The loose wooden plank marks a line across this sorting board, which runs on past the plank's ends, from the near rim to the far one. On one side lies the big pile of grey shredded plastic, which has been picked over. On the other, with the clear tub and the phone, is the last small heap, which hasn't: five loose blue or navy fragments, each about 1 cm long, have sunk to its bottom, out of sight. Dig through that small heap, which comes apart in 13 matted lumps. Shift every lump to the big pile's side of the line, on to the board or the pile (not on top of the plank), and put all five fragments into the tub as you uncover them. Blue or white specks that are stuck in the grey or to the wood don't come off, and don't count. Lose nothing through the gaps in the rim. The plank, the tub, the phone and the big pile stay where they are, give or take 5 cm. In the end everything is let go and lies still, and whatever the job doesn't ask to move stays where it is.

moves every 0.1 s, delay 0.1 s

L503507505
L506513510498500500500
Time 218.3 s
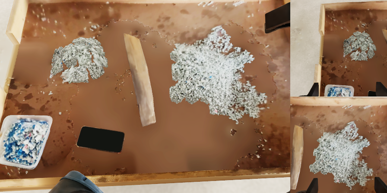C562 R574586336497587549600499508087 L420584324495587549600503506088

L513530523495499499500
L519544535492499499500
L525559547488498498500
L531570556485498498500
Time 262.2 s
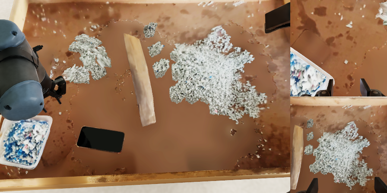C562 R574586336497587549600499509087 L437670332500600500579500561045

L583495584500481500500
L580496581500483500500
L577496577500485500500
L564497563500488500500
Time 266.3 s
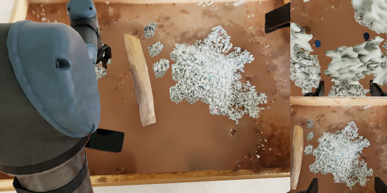C562 R574586336497587549600499509087 L462693375500600500568500573069

L501500500500500500460
L501500498499500500460
L500497497499500500460
L500497497500500500460
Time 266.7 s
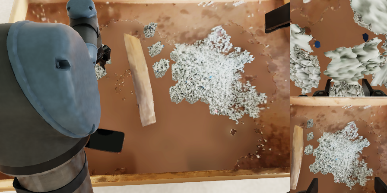C562 R574586336497587549600499509087 L462693375500600500568500573051

L500497497500500500460
L500497498
L500498499
hold
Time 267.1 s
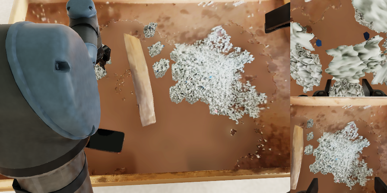C562 R574586336497587549600499509087 L462692375500600500568500573051

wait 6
L500493500
L500486500
L500469500
L500455500
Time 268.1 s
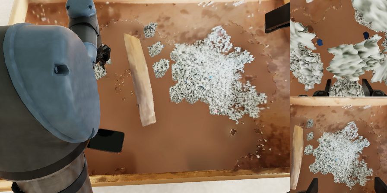C562 R574586336497587549600499509087 L462690374500600500568500573051

L511440494500495500490
L521429488500490500490
L543442475500481500490
L562457464500475500490
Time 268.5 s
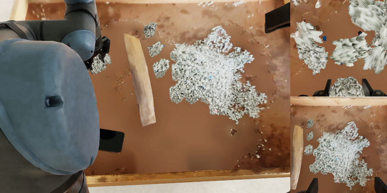C562 R574586336497587549600499509087 L464678373500600500566500576051

L576475455500468500490
L585488449500463500490
L589495446500459500490
L591499445500457500490
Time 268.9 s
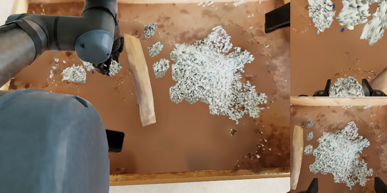C562 R574586336497587549600499509087 L481670364500600500545500589051

L592501444500456500490
L592501444500456500490
L592503444500458500490
L592504444500460500490
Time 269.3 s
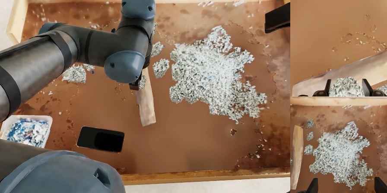C562 R574586336497587549600499509087 L503669351500600500510500599051

L580524451500465500490
L568544459500470500490
L546557471499479500490
L529563482499486500490
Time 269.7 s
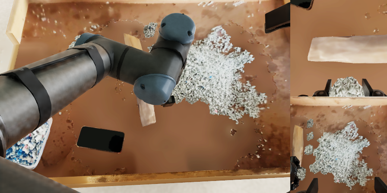C562 R574586336497587549600499509087 L523674339500600500480500598051

L515555489499492500490
L508546494500496500490
L503531496
L502520498
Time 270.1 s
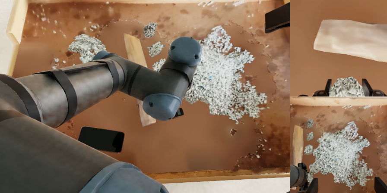C562 R574586336497587549600499509087 L528687336500600500471500596051

L501511499
L500506499
L500504499
L500502499
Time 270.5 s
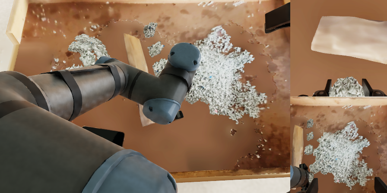C562 R574586336497587549600499509087 L528690336500600500471500596051

hold
hold
hold
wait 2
L500499500500500500518
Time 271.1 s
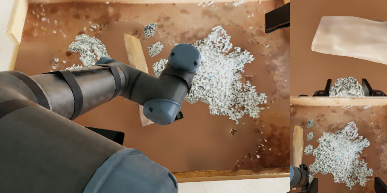C562 R574586336497587549600499509087 L528691335500600500471500596051

L500498500500500500518
L500490500500500500518
L500481501500500500518
L500458502500500499518
